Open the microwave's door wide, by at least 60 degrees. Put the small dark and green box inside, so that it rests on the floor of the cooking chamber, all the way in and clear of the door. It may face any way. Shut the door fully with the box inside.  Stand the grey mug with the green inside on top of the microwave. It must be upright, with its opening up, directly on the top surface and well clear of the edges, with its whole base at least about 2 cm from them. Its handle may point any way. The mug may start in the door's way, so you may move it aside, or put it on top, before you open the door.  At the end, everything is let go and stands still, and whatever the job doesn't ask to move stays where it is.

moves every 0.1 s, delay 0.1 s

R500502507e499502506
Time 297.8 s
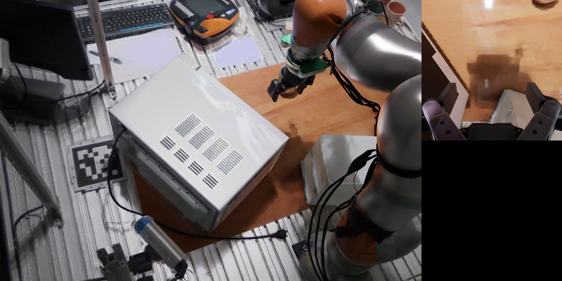C562 R586779435502600498407501463089e619652351

R500508525500501501500e495509522
R502517548e492519542
R507529565500503501500e489530558
R512540572499503501500e489540566
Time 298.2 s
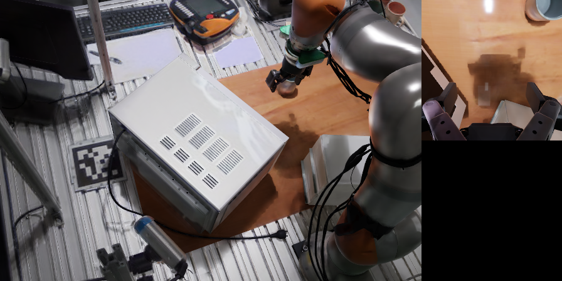C562 R585781449500600499407500463089e617657360

R517548571499503500500e490547567
R519551563e493548560
R517546548e495543547
R513534528499501499500e497529529
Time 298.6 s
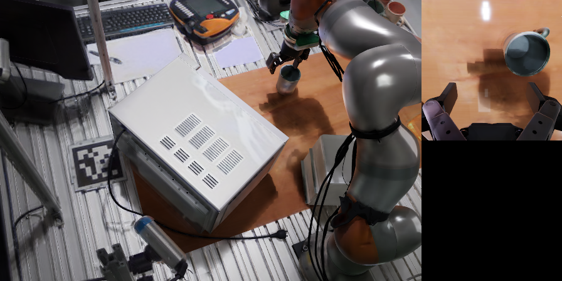C562 R591798478499600500406499466089e613673383

R507518510e499513512
R502506502
hold
hold
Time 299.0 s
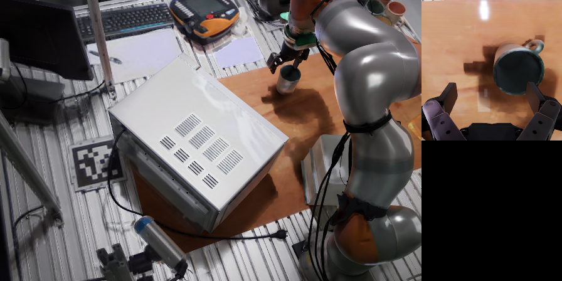C562 R593802481500600499406500466089e613679388

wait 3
R500506500500500500460
R500512500500500500460
R501515497500500500460
R501515497499500500463
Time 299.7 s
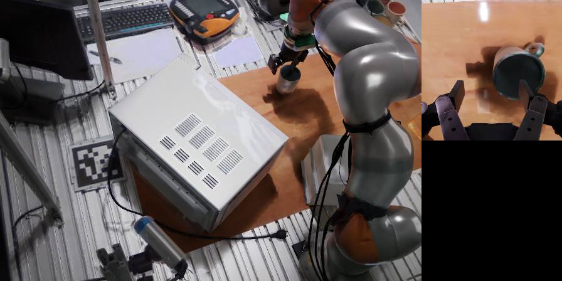C562 R593805481500600500406500466065e613679389

R500515497499500500477
R500514498500500500488
R500515497
R499515497
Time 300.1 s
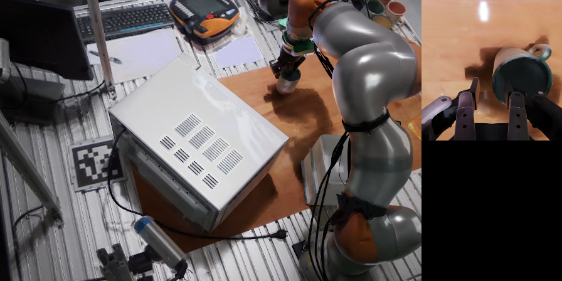C562 R593811481500600500406500466035e613681390

R499516497
R500513497
R500507497499500500464
R499503498499500500464
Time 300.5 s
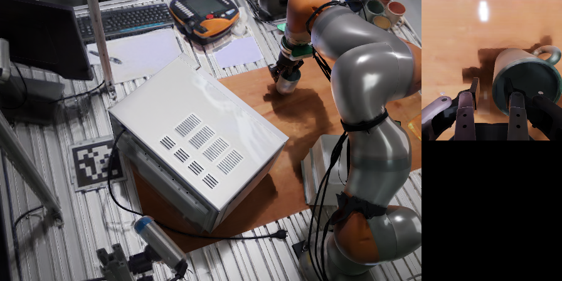C562 R593815481500600500406500466035e612682391

R499501499500500500465
R499500499500500500480
R499500498500500500492
R499500498499500500493
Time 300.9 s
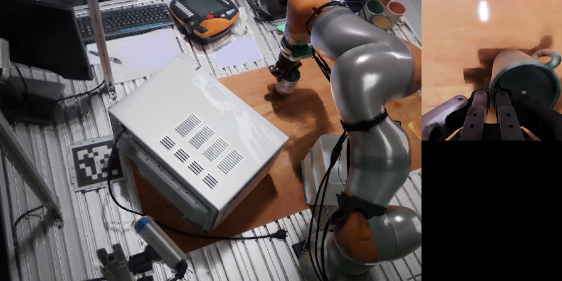C562 R593815481500600500406500466007e612682391

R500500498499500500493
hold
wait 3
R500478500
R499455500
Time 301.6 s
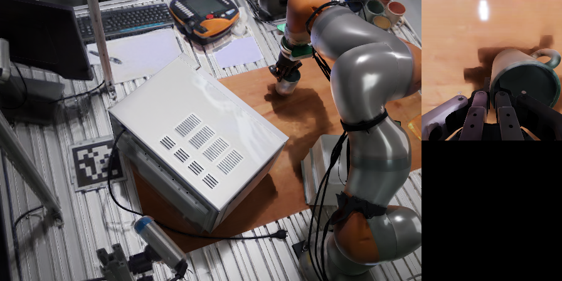C562 R594814479500600498406499466007e613681390

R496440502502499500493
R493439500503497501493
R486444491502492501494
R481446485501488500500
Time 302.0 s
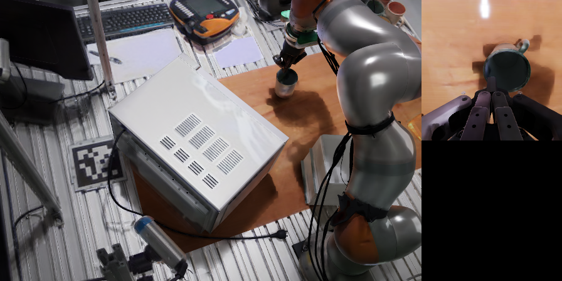C562 R592793477500600498408499462000e613674384

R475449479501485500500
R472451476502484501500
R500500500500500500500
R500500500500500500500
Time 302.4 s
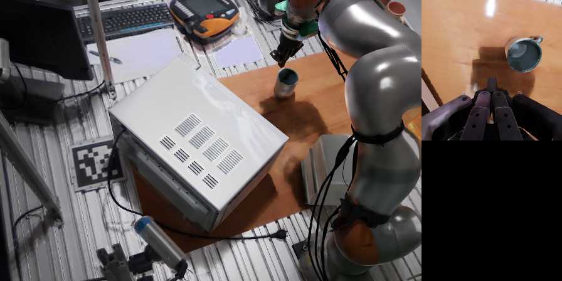C562 R584779470500600499415499448000e613668377

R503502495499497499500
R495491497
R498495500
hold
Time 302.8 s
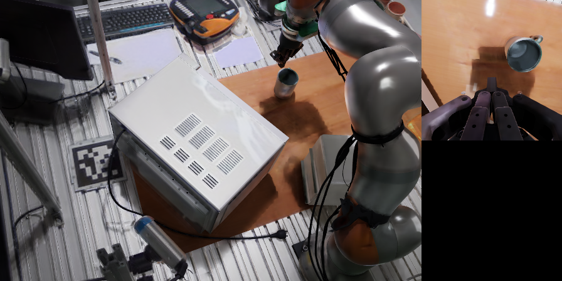C562 R585780469501600498415499447000e613668377

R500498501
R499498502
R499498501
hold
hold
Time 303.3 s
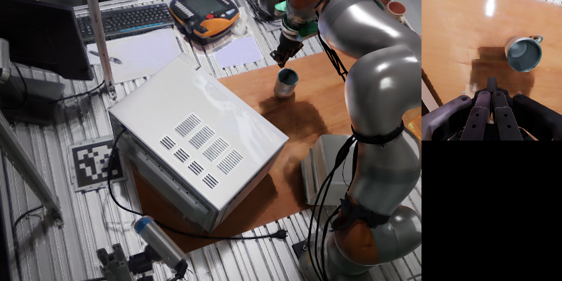C562 R585780469501600498415500447000e613668376

hold
hold
R500500500500500500540
R500500500500500500540
R500500500500500500540
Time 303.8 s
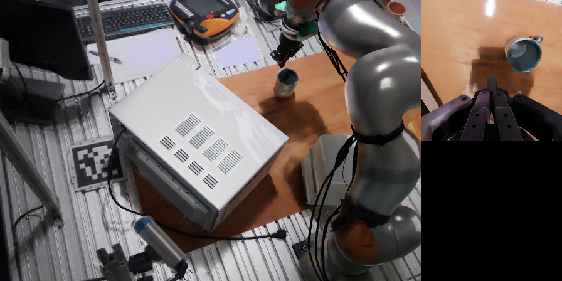C562 R585780469501600498415500447012e613668376

R500500500500500500540
R500500500500500500540
R500500500500500500535
R500500500500500500522
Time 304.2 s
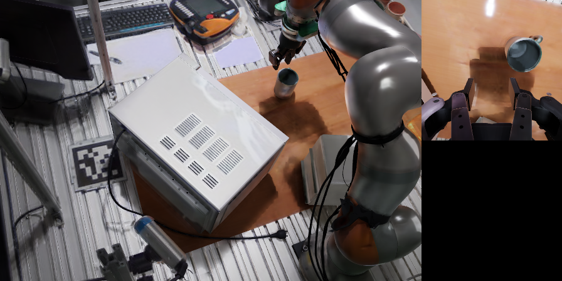C562 R585780469501600498415500447054e613668376

R500500500500500500511
hold
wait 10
R507524505500496501500e500506507
R522567511501489501500e501515519
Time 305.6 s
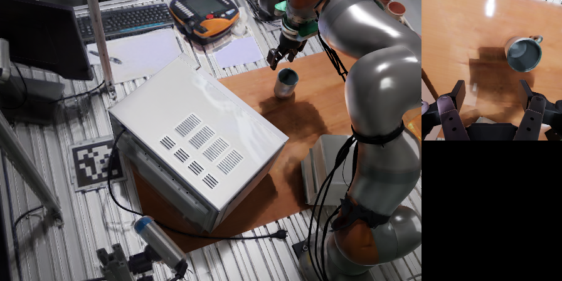C562 R584781471499600500417500444071e613669378

R532582506499490499500e501519523
R524552496497497498500e501514516
R509516497
R502502500
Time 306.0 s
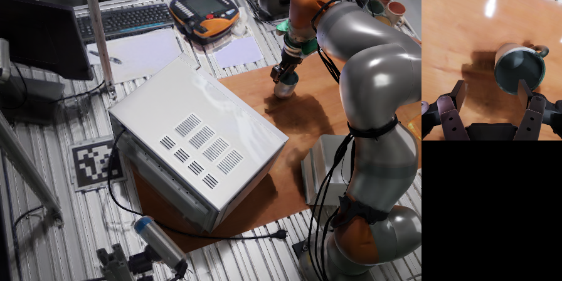C562 R592802473500600499423500437071e613673382

R501501500
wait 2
R501506500500500500464
R500512500500500500464
R500515499499500500465
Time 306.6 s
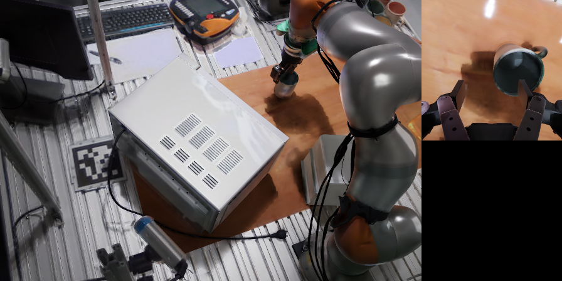C562 R592803473500600500423500437063e613673383

R500516498499500500480
R500516499500500500495
R500515498
R500515498
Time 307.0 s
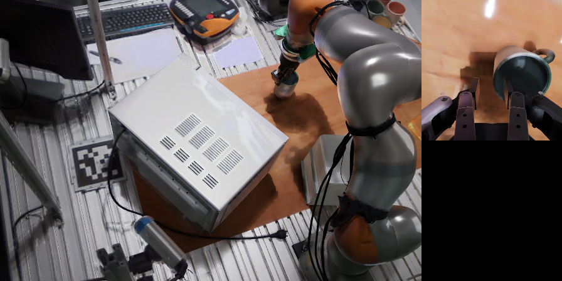C562 R592809473500600500423500437035e613675385

R500516499
R500517499
R500513498
R500507498499500500464
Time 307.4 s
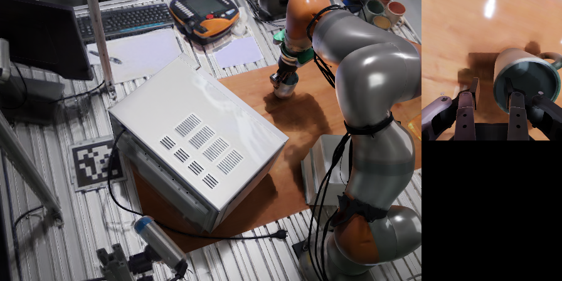C562 R592814473500600500423500437035e612676386

R500503499500500500464
R500501500500500500465
R500500499500500500480
R500500500500500500493
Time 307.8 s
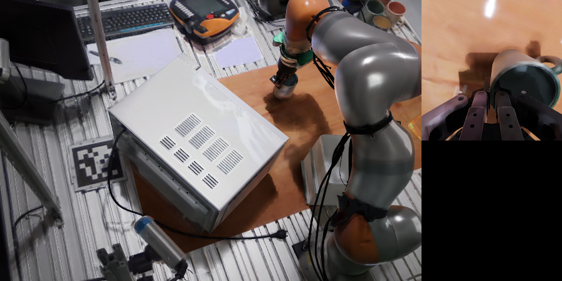C562 R592815473500600500423500437006e612677387

R500500499499500500493
R500500499500500500494
hold
hold
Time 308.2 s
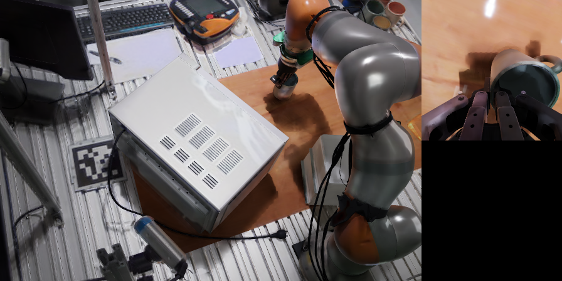C562 R592815473500600500423500437006e612677387

hold
hold
R500478500
R500455500
R496441502501498501494
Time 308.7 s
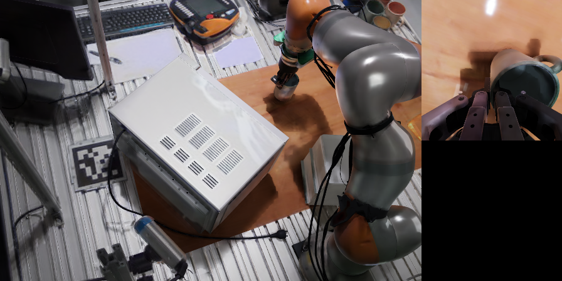C562 R592811471501600498423499437006e613675385

R493440500502496501494
R486445492502492501494
R481447486502489500494
R474450480501486500494
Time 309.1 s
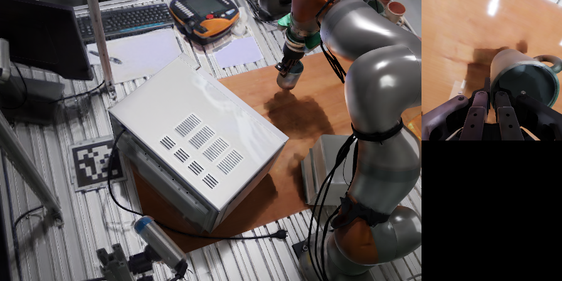C562 R589788468500600498429499429006e614667376

R471452476501483501494
R470453475501483501494
R471453474502484500494
R471453475502483500494
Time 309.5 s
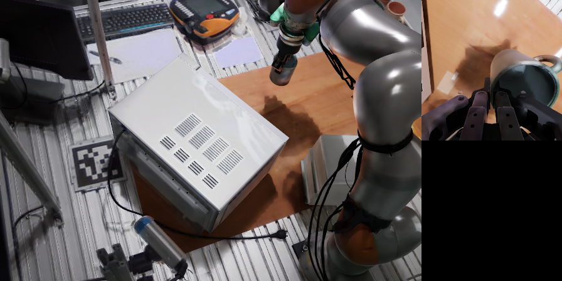C562 R578771457501600498448499415006e614661366

R471453473501483501494
R471453474501483501494
R471453475502483501494
R470454475502484501494
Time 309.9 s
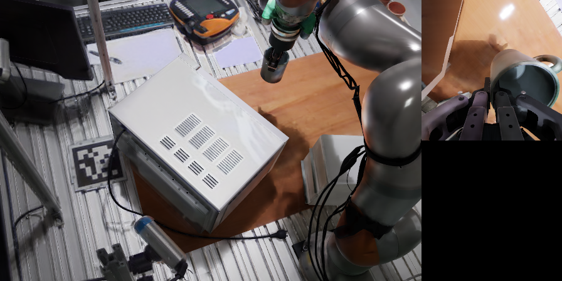C562 R567754446501600498471499404006e613656358

R471454474501484500494
R470454474501483500494
R469455474501483501494
R481472484501490501494
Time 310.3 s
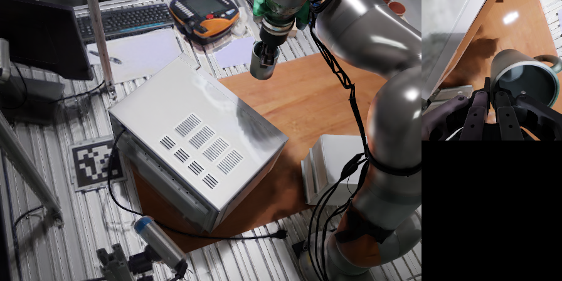C562 R557737435501600498494498400006e613654353

R492489496501497501494
R500498500
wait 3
R495500497501498500494e499499497
R482504486501494500494e493498493
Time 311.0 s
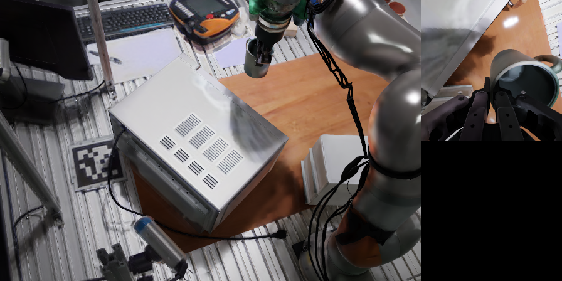C562 R554734433500600499497499400006e612654351

R465508471500488500494e487497487
R452511458500483500494e482497482
R446513449500481500494e481497478
R448513443500480500494e483496476
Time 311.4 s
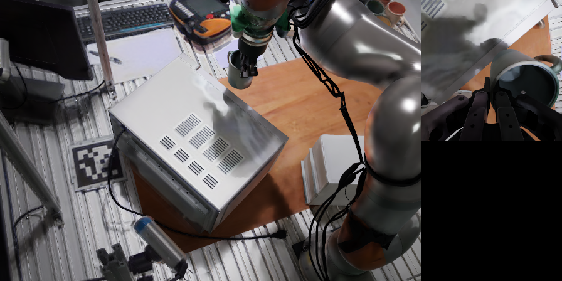C562 R541738422501600499514499401006e608653347

R454511445501481500494e486496476
R465508453501485500494e490497480
R478505469500490500494e494498487
R490502486500496500494e497499494
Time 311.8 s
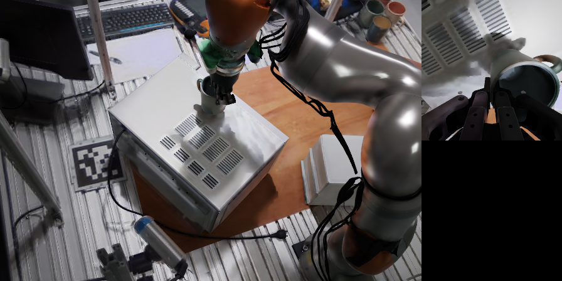C562 R525743401501600500538499408006e603652339

R497500497
hold
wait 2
R500506501
R500512501
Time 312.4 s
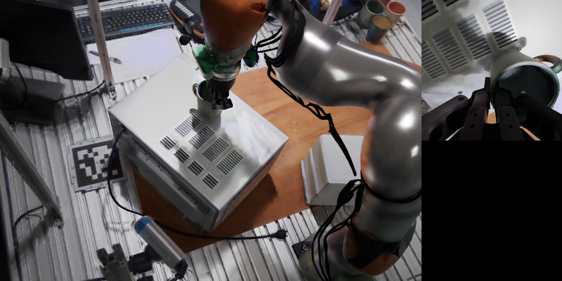C562 R524743401501600500539500408006e602651338

R501513499
R501508499
R500505500
R500504500
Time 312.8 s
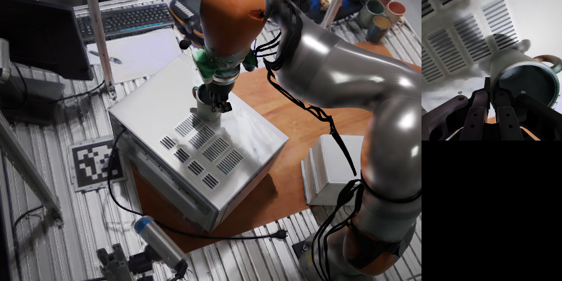C562 R524747401501600500539500408006e602651338

R500505500
R500503500500500500534
R500502500500500500534
R500501500500500500534
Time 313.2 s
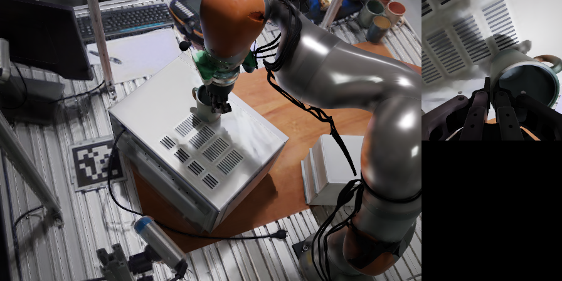C562 R524748401501600500539500408011e602651338

R500501500500500500523
R500501500500500500511
hold
hold
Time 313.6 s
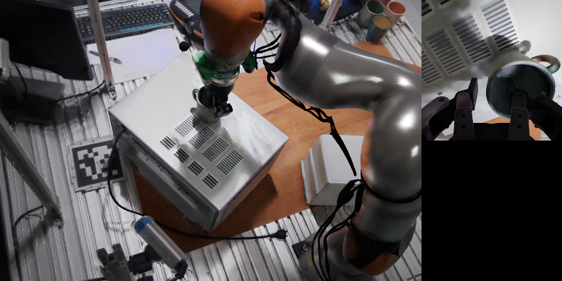C562 R524748401501600500539500408040e602651338

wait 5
R500488500
R500476500
R499468504500499501500
R499467507500497501500
R500463522498491503500
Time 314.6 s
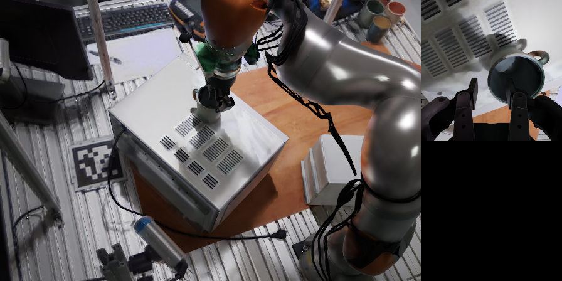C562 R524739401501600500540499408040e602652339

R500460535497485505500
R501460544497485505500
R501461543497485505500
R499480528498492503500
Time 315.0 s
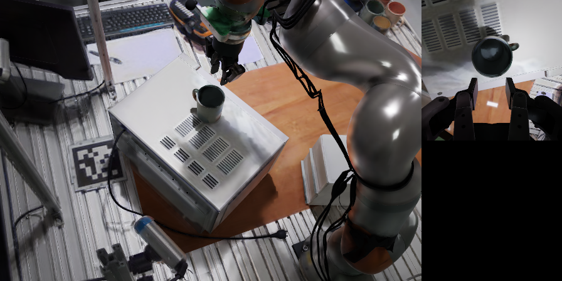C562 R524721413495600495560499420040e599655347

R499498513
R499503501
hold
hold
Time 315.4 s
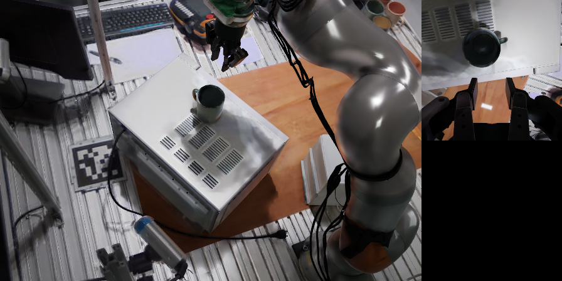C562 R524719418494600494563499422040e596659354

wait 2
R498512511499498500500e496505508
R495541539499495501500e488518527
R496578571498493501500e481535549
R506604586497493501500e479548562
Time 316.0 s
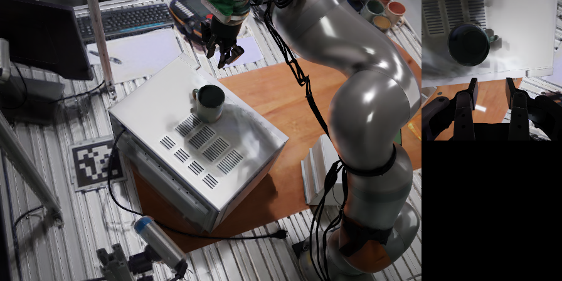C562 R522727427492599494568501427040e593663359

R513608580497494500500e484551559
R517581553497498499500e491539543
R509539523e496520520
R504510507
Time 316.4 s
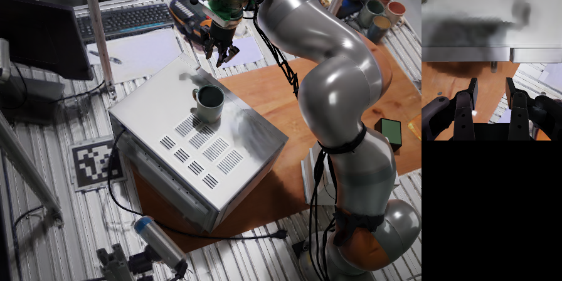C562 R525761453491599490574500433040e588678378

R501500503
hold
hold
R500505501
R499511500
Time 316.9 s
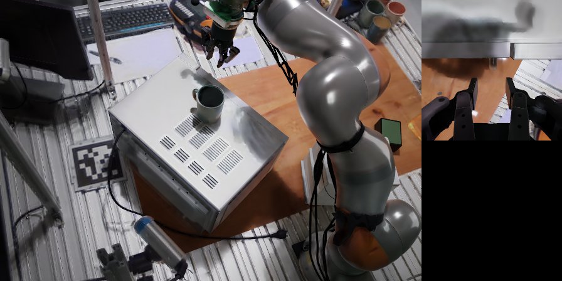C562 R525762454491599490574500432040e588679379

R499515498
R499515498
R500509498
R500509498
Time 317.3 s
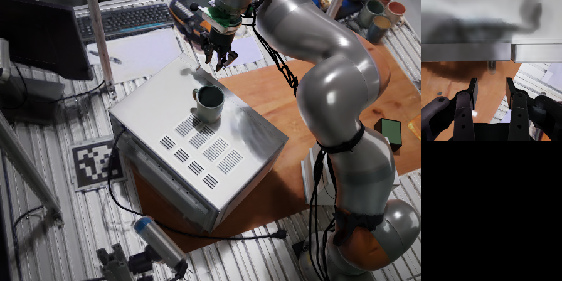C562 R525768454491599490574499432040e588679378

R499511499
R499514498
R499515498
R499510498
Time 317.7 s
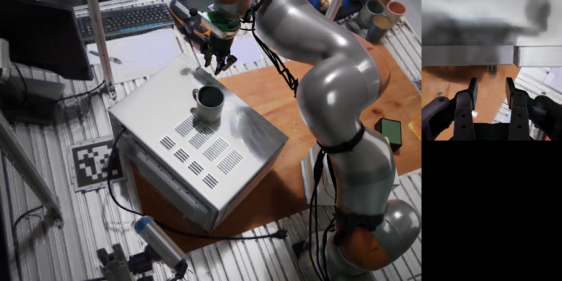C562 R524773454491599490574500432040e588679378

R500510497
R499512498
R499515497
R498515498
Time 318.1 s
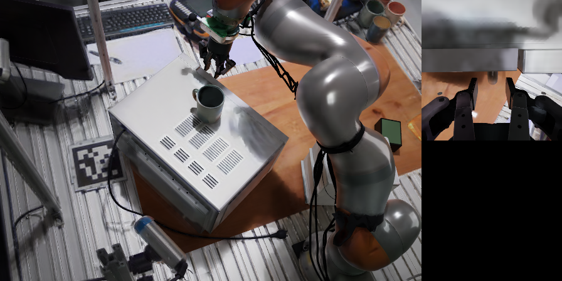C562 R524776453491599490573500432040e588679378

R499513498
R500508498500500500460
R500503498500500500460
R499500499500499500461
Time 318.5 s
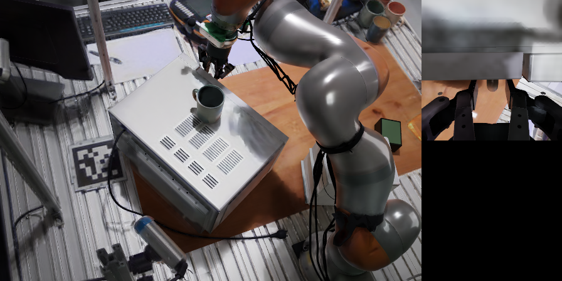C562 R524781453491599490573500432032e587679378

R499499500500499500475
R501500498499500499485
R501500498499500499485
R500500498499500500485
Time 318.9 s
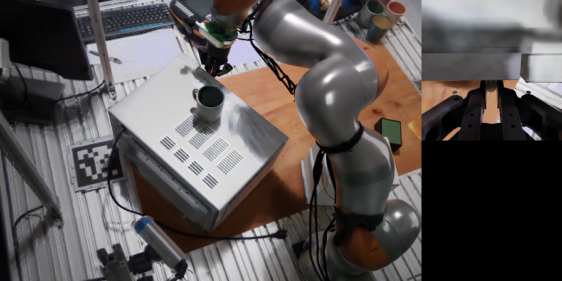C562 R523781453491599490574500432015e587679378

R501500498
R501500498
R501500498
R501500498
R502500499500501499490
R504500501
R509500505500503500490
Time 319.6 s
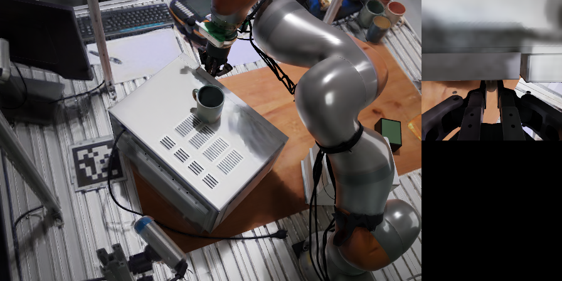C562 R523781453491599490573500432015e587679379

R513500508500505500490
R516499510500506500490
R515500509500505499490
R515500508499505499490
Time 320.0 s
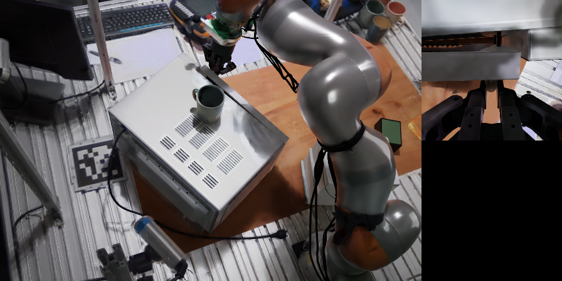C562 R528781457490599491568500427015e589679379

R515500508499505500490
R513500506500504500490
R513500506500505499490
R514499506499505499490
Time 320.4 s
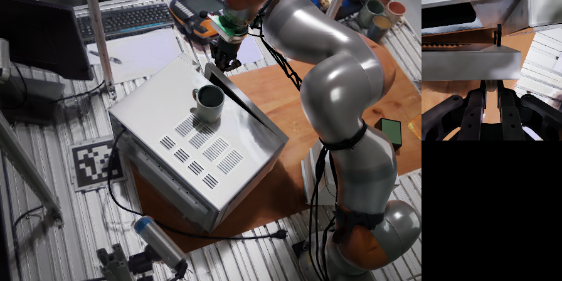C562 R531781459489599492564500423015e591679380

R516500506499505500490
R517500507500505500490
R517499506500505499490
R516500506499505499490
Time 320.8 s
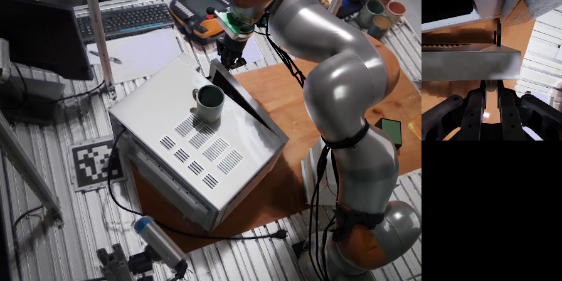C562 R536781463489599492559500419015e593678381

R516500506499506500490
R512500503499504500490
R512500503500504499490
R514500503500504499490
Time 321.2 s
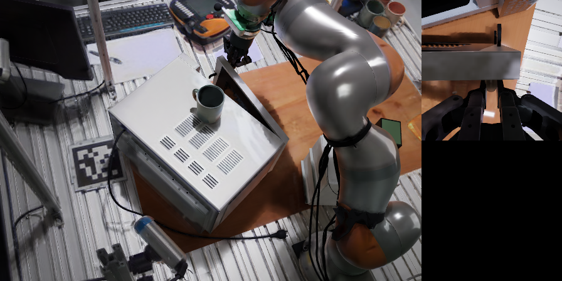C562 R541781465488599493554500416015e595678381

R516500504499505500490
R517500504499506500490
R518500504499506499490
R517500503499505499490
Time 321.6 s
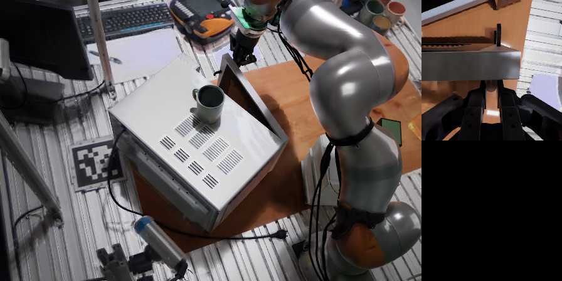C562 R547781468488599494547500412015e597677381

R516500503499505500490
R512500502500503500490
R513500501500504500490
R514500501499505500490
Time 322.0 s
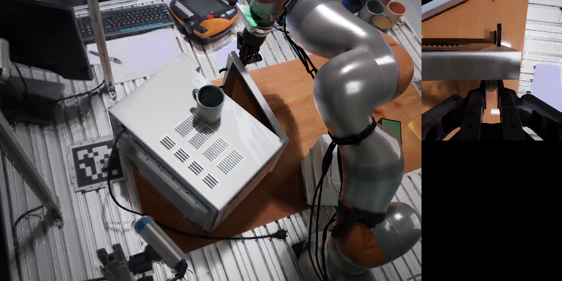C562 R551781470487599495542501409015e599676381

R517500502499505499490
R518500502499505499490
R517500501499505500490
R518500501499505500490
